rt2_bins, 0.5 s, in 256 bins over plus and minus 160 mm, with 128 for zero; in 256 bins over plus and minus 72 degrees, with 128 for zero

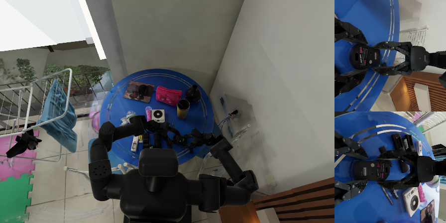R 416 -142 25, 13 71 -69, 99 -17 0, 57. L 422 -100 32, -13 -83 -54, -99 16 -2, 66. Camera -129 -42 1389, 49 2 -87, 9 -100 2

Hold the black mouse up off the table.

0 126 123 145 127 130 125 71 127 128 126 128 128 128 133
